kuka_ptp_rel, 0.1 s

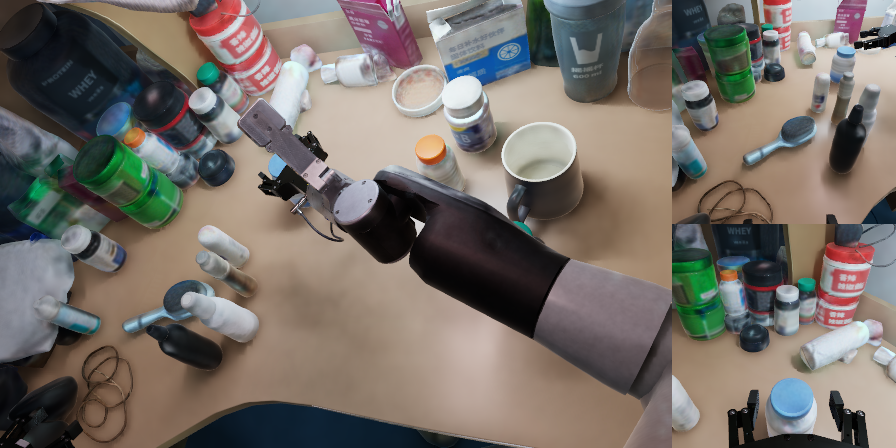R joints 32 25 -51 -92 43 21 -14, 561 30 134, 78 54 -31, 57 -82 0, 68. L joints 53 26 -56 -119 -25 24 -59, 263 414 143, 74 -35 -57, -43 -90 0, 69. Camera 74 -235 706, 51 29 -81, -13 -91 -40

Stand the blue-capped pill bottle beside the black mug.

R: PTP_REL {A1 0.41, A2 -0.89, A3 -0.42, A4 2.00, A5 -0.51, A6 -1.02, A7 0.61}
R: GRIP(69.1)
L: GRIP(69.4)
